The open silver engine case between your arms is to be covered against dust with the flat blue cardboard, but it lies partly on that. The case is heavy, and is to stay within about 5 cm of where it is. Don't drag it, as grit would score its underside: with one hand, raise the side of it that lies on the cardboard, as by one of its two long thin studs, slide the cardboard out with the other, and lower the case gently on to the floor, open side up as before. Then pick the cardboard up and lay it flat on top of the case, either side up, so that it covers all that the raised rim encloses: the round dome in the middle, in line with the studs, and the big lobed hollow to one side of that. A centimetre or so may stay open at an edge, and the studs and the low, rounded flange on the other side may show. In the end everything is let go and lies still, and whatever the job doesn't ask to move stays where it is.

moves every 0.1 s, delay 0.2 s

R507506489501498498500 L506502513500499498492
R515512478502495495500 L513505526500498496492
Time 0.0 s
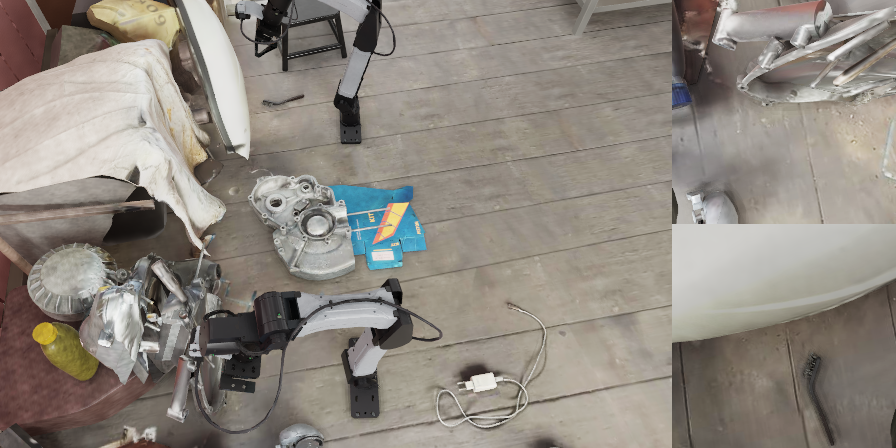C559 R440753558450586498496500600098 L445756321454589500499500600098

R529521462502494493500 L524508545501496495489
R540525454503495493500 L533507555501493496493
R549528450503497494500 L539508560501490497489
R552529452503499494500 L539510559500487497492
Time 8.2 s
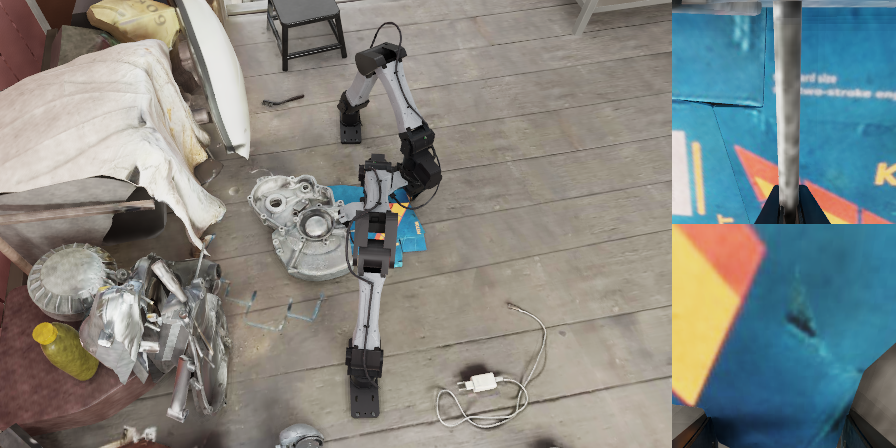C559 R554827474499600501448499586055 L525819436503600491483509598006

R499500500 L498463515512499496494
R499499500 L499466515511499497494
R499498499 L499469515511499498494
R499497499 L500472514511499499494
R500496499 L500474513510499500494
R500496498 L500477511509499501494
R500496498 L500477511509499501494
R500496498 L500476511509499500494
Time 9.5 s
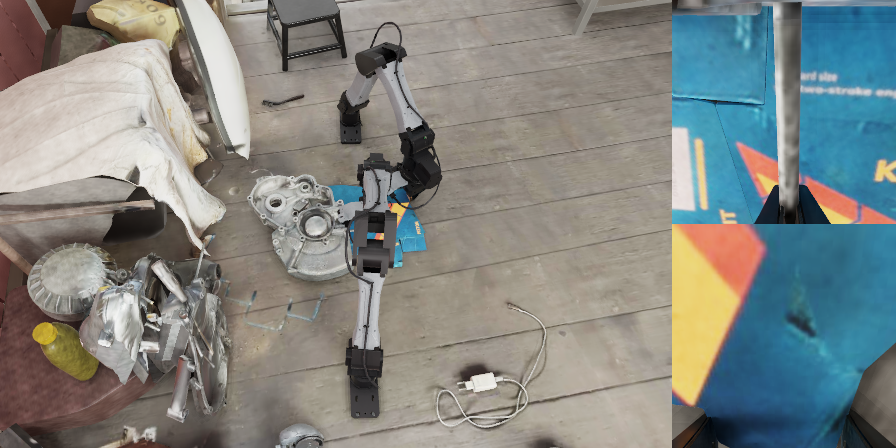C559 R554827475499600501448499585055 L525819436503600491483509598006

R501496496 L500474511509499500494
R501496496 L500474511509499500494
R501497496 L500474511509499500494
R501497496 L500475511509499500494
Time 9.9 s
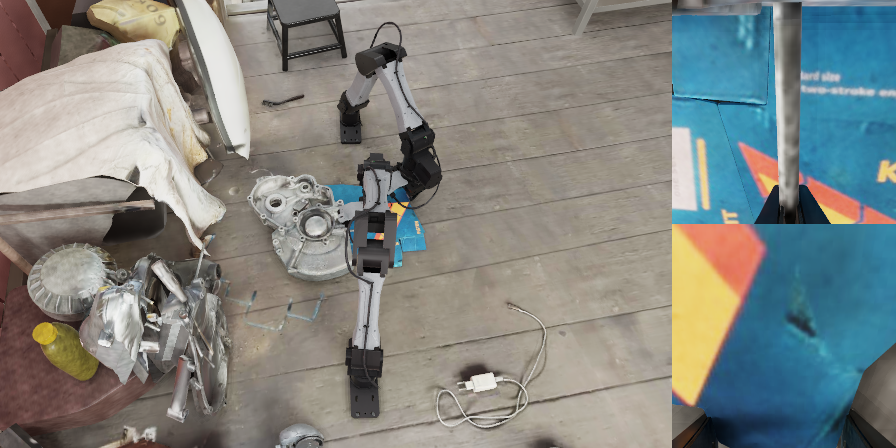C559 R554826475499600501448498585055 L525819436503600491483509598006

R501497496 L500475511508499500494
R501497496 L500475511508499500494
R501497496 L500475511508499500494
R500500500500500500490 L500500500500500500494
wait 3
L500490504503500500494
L500481507506500499494
L500469511509500498494
L500457514512500498494
L500452515514500497494
L500447517516500497494
L500447517515501497494
L500450515514501498494
L499456514513501500494
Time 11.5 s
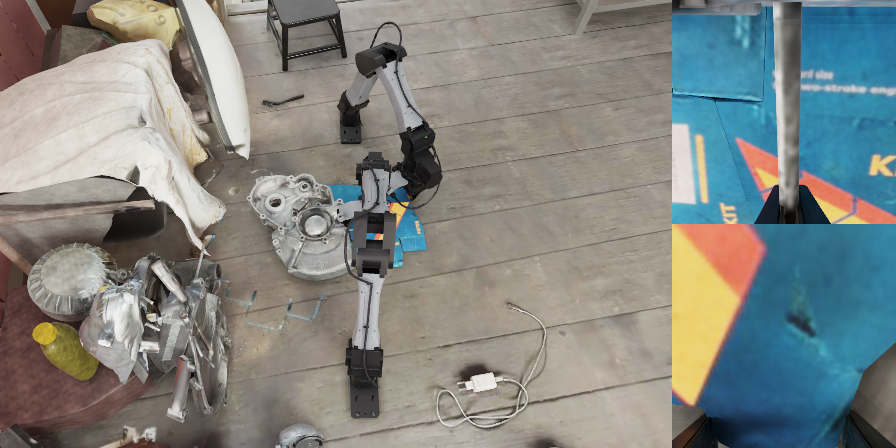C559 R554826475499600501448498585055 L525816437506600494482507598006

L498460512512501501494
L498466510510501501494
L497471508508501501494
L497475507507501501494
L498478506506501501494
L498480505505501501494
L498483504504501502494
L498486503503501502494
L498488502503501502494
L497489502502501502494
L497489502502501502494
L497489502502501502494
L497489502502501502494
L497489502502501502494
L497489502502501502494
L497489502502501502494
L497489502502501502494
L497489502502501502494
L497490503503501501494
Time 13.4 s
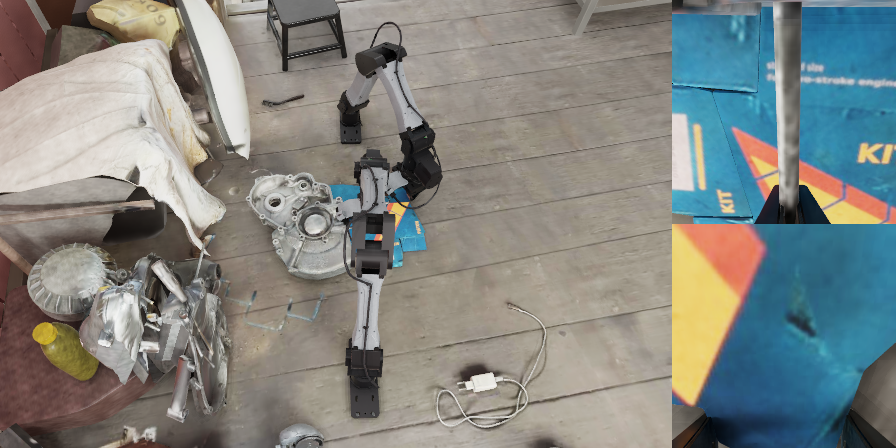C559 R554826475499600501448498585055 L525815438507600494482507598006

L498492503503501501494
L498492503503501501494
L498492503503501501494
L498492503503501501494
L498492503503501501494
L498492503503501501494
L498492503503501501494
L498493503503501501494
L498493503
L499493503
L499493503
L498493502
L498493502
L498493502
L499493503
L499494503
L498494503
L498495502
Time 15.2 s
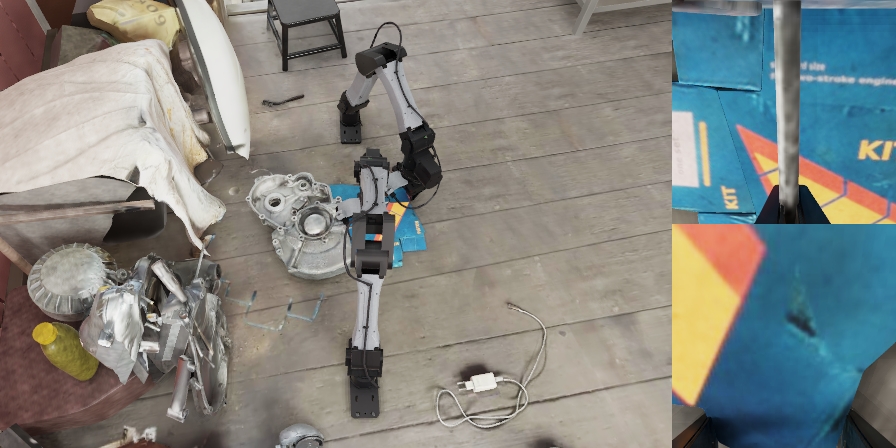C559 R554826475499600501448498585055 L525814437507600494482507598006

L499495502
L499496502
L499497502
L499497502
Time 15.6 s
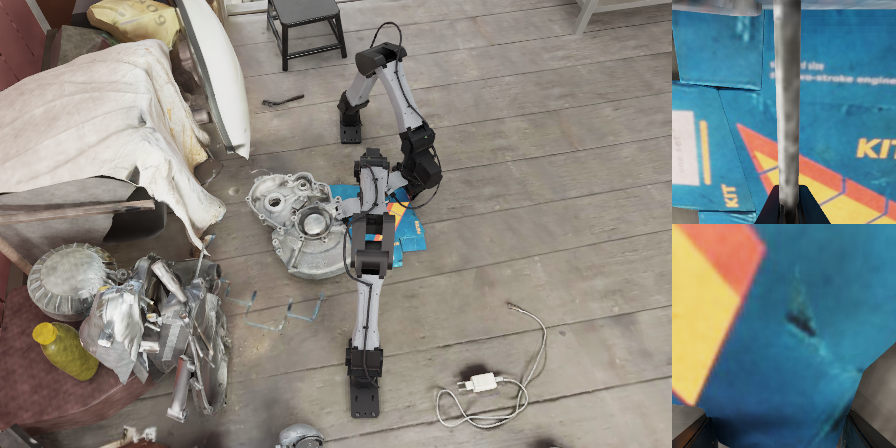C559 R554826475499600501448498585055 L524814437506600495482506598006

L499498502
L499498502
L499498502
L499498502
L499498502
L499498502
L500498502
L500498502
L499498502
R505498504500498500490 L499498502
R509496507500495500490 L499498502
R516494514500493500490 L499498502
R522493520500492499490 L499498502
R530492530500491498490 L500499502
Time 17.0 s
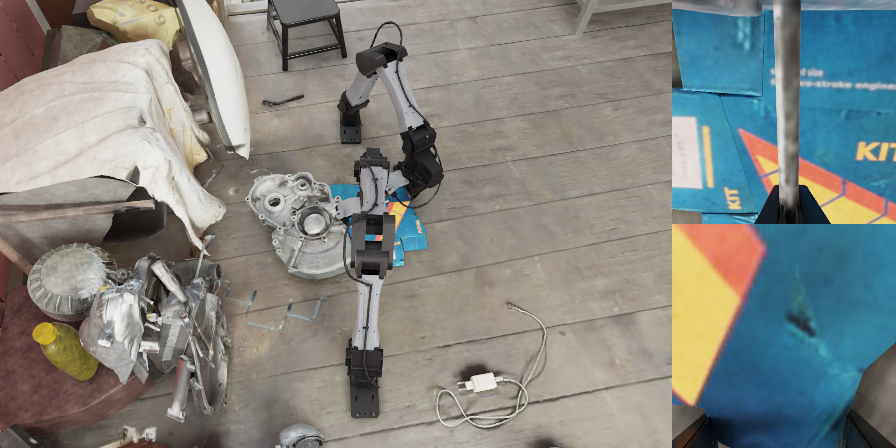C559 R555826476498600501446498584055 L524813438506600495482506598006

R536490538499492497490 L500499502
R540489543499493497490
R540489543499495497490 L499499501
R538489542499496496490 L499499501
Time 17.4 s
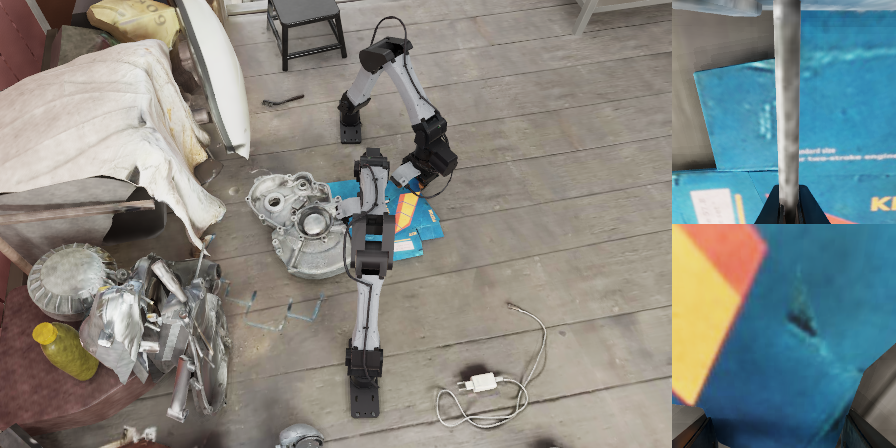C559 R564826486496600502437496577055 L524813438506600495482506598006

R536489542499497496490
R535489543499498496490 L500505500500500503494
R534489544499498496490 L500511500500500504494
R532489545499498496490 L500518499499500507494
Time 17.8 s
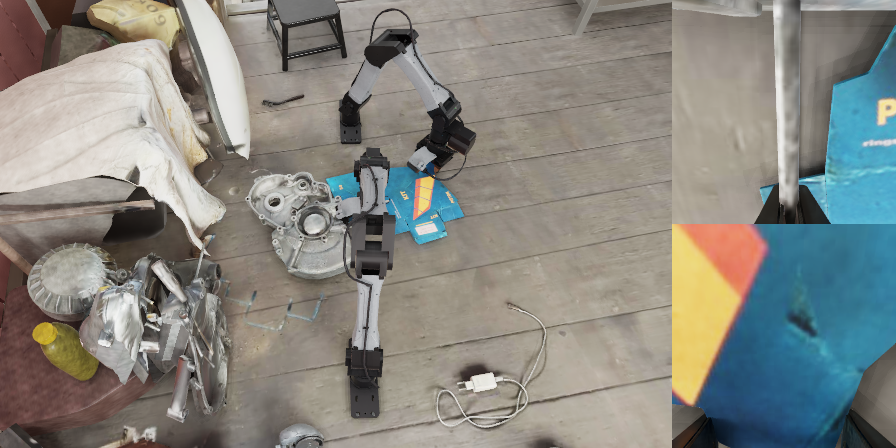C559 R578826504496600502428496569055 L524813438506600495482506598006

R532488546499498496490 L500526497499500509494
R527488540499498496490 L501531495498501509494
R525488533499499495490 L501533493497501509494
R519481517499501495490 L500532492496501507494
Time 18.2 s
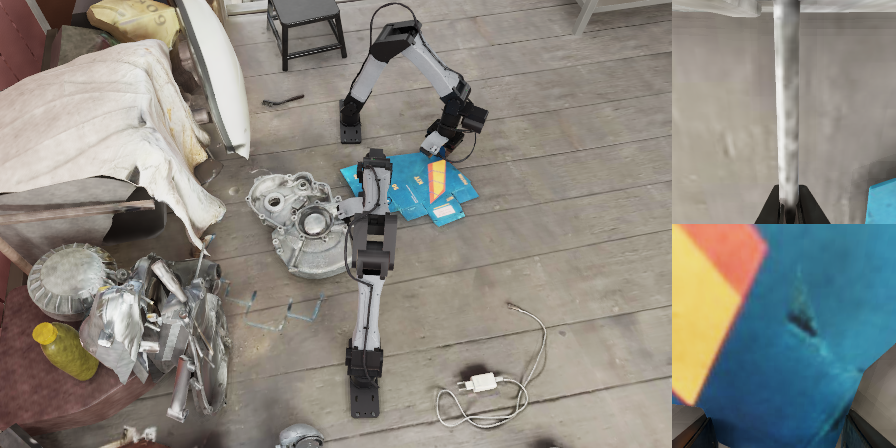C559 R585826518495600501423496564055 L524815439501600498481503598006

R515473505499502495490 L500532491495501507494
R516461497498503494490 L499532490494501505494
R519452495498502493490 L499532490494501504494
R520440495497502492490 L499533490494501504494
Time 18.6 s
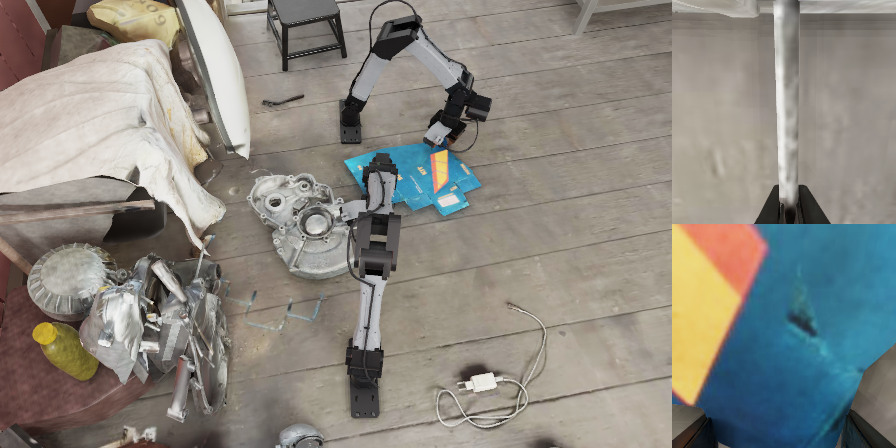C559 R587823526492600502422492562055 L525819439495600499481499598006

R521433495496502492490 L499533489494501503494
R520436495496502492490 L499531489493501502494
R519443495496502491490 L499529489493501501494
R514467495496501492490 L499524492493501501494
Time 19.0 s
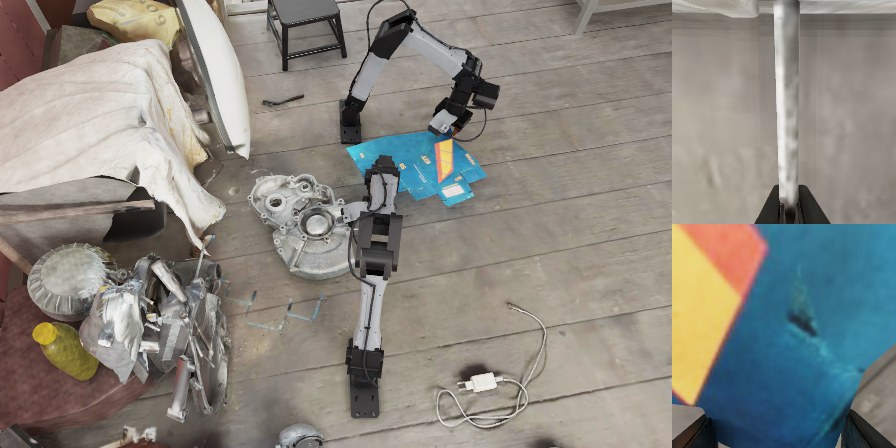C559 R588809525491600502422491562055 L525821439492600500481498598006

R511486496496501493490 L500521495493501501494
R508492497497501495490 L500520496493501501494
R506492497497501496490 L500521497494501501494
R505492498497501496490 L500521498494500501494
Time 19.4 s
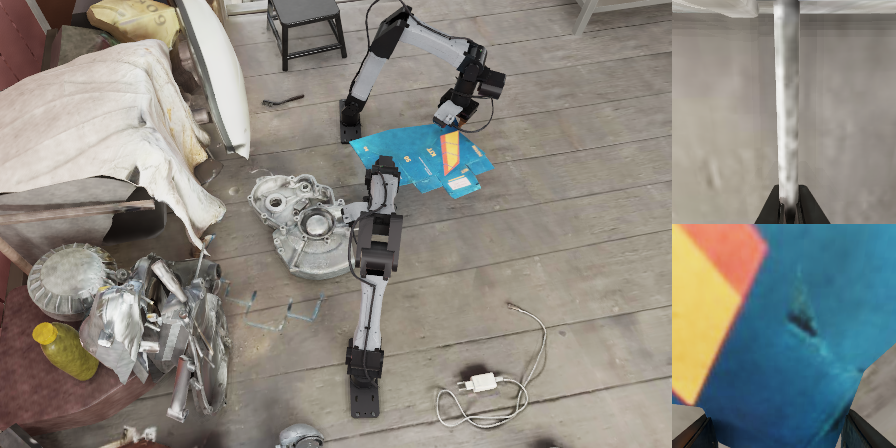C559 R591801525494600501422494563055 L525821439492600500481498598006

R505492497497501496490 L500521498494501501494
R504492498497501496490 L500521498494501501494
R504492498497501496490 L500522498494501501494
R504492498497501496490 L500522498494501501494
R504492498497501497490 L500522498494501501494
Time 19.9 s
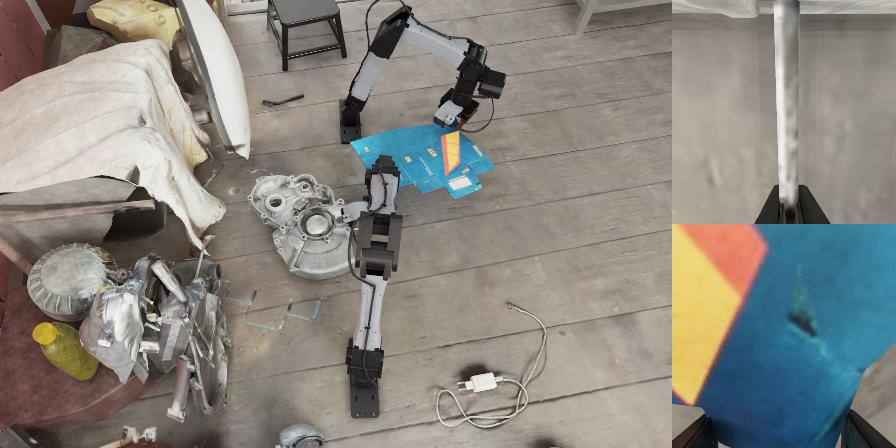C559 R591801525494600501422495563055 L525820439492600500481498598006

R504492497497501497490 L500522498494501501494
R503492498498501497490 L500522498494501501494
R504492497498501496490 L500522498494501501494
R504492498498501496490 L500522497494501501494
R503492498498501497490 L500521496495501500494
R503492498498501497490 L500517495495501499494
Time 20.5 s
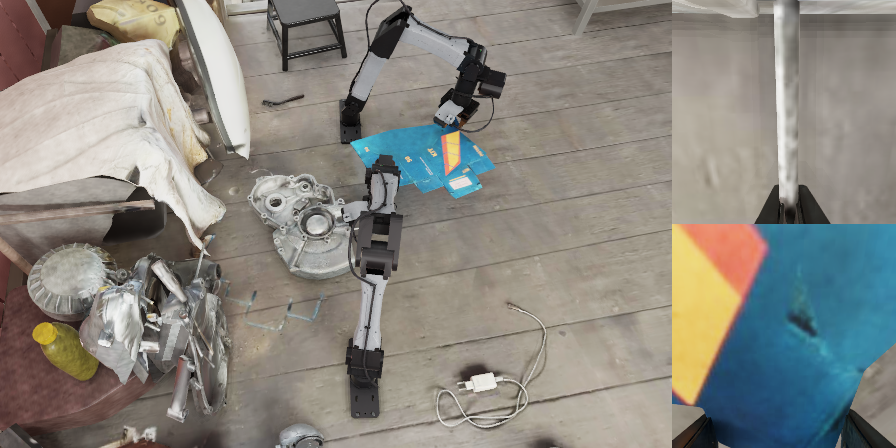C559 R591801525495600501422495563055 L525821439491600499481499598006

R503492498498501497490 L502514495496501498494
R503492498498501497490 L502514495496501498494
R503492498498501497490 L502514495496501498494
R504492498498501497490 L501514495496501498494
R504492498498501497490 L501514495496501498494
R504492497498501497490 L502514495496501498494
R504492498498501496490 L502514495496501498494
R504492498498501496490 L502514495496501498494
R503492498498501497490 L502514494496501498494
R503492498498501497490 L502514495496501498494
R503492498498501497490 L501513495496501498494
R503492498498501497490 L501512495496501498494
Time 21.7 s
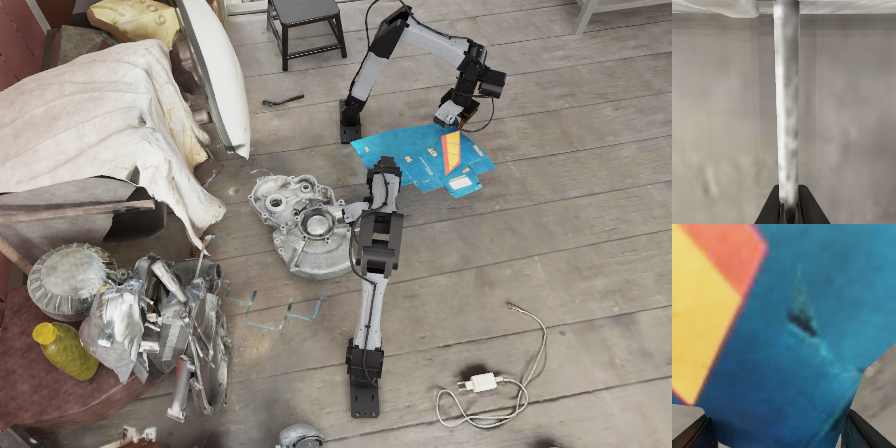C559 R592801525495600500422496563055 L525823439490599498481500598006

R503492498498501497490 L502512495496501498494
R504492498498501497490 L502512495496501498494
R504492498498501497490 L502512495496501498494
R504493498498500497490 L502512495496501498494
R504493498499500497490 L502512495496501498494
R503493498499500497490 L501512495496501498494
R504493498499500497490 L501512495496501498494
R504493498499500497490 L502511495496501498494
R503493498499500497490 L502511495496501498494
R504493498499500497490 L501515496497501498494
R503493498499500497490 L501519497497501498494
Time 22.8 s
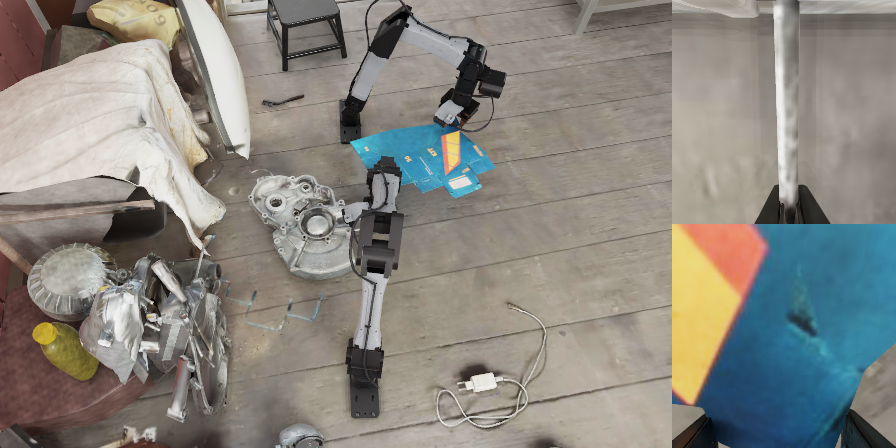C559 R592801524495600500423496563055 L525823439490599498481500598006

R504493498499500497490 L501519496496501498494
R503493498499500497490 L501519496496501498494
R503493498499500497490 L501510496497501498533
R503493498499500497490 L501502496496501498533
R503493498 L501490494498502499521
R503493498 L501482492500501500500
R503494498 L501466489501501501500
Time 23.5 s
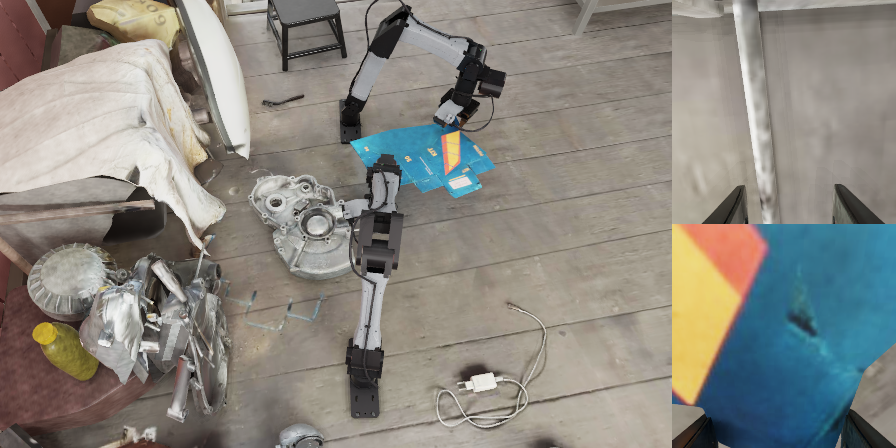C559 R592801524495600500423496563055 L525821441490600500487498599037

R503495499 L501444490504502502500
R494495493499503498490 L501426489508502502500
R485495488499505498490 L500422486510502502500
R469497482500507499490 L499431470508503503500
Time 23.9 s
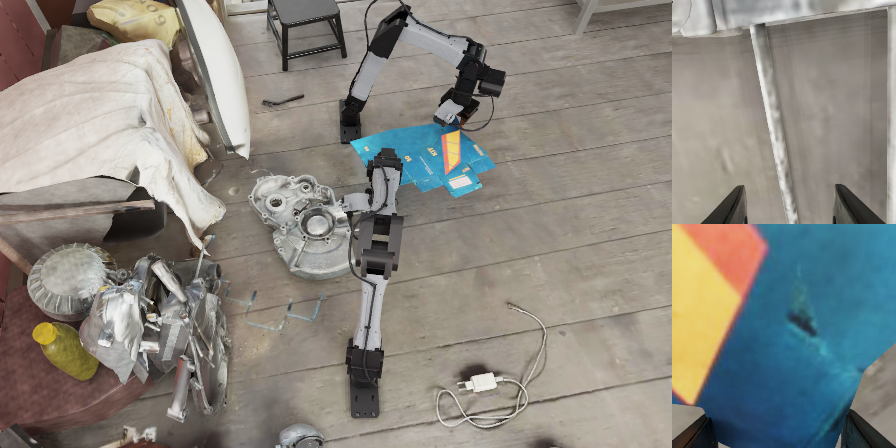C559 R592800524496600500423497563055 L524807439488599502496498600038

R457500475500509500490 L499442458507503503500
R446502469500508500490 L498456443505503503500
R441502466501506500490 L496470431503503503500
R436502464501505500490 L496485435501503503500
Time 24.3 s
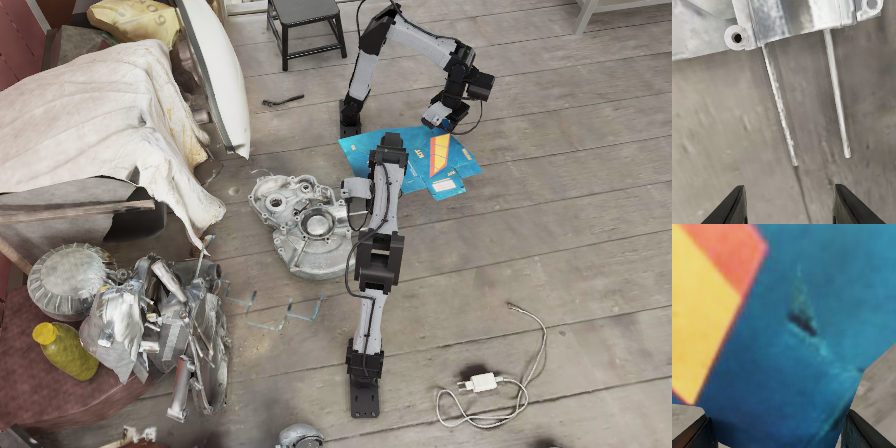C559 R581799518498600499429499571055 L523785433486598515504486599038

R436503465501503500490 L497494444501503503500
R437504466501502500490 L498506463
R438505467501501500490 L500512478496498501500
R438505467502500500490 L501516488495496500500
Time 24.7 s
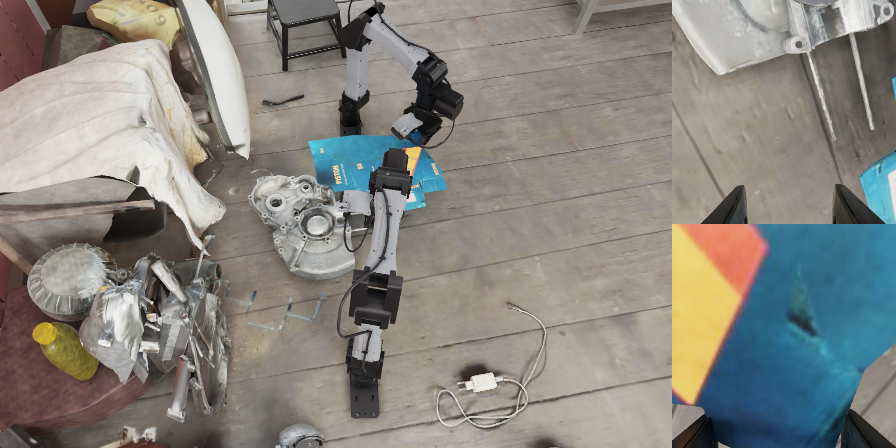C559 R560798505498600499439500579055 L521774415484596523513479597038

R437505467502500500490 L502518489494495499500
R437505467502499500490 L502518489494495499500
R438506467502499500490 L503517490495494499500
R439507466502499499490 L503517490495494499500
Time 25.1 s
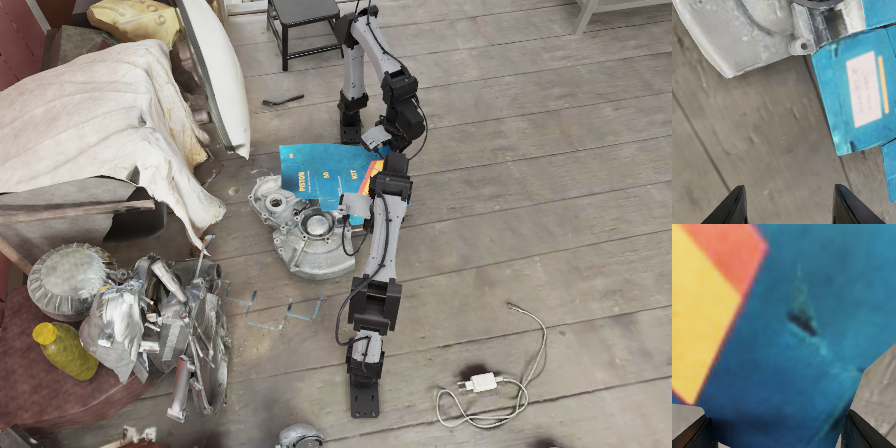C559 R537799492498600499448500585055 L521773414484596525516478596038

R441507462502499499490 L502517490495494499500
R451507465501497499490 L502517490495494499500
R462509470500496499490 L502517490495494499500
R478514480500495499490 L502517489495494499500
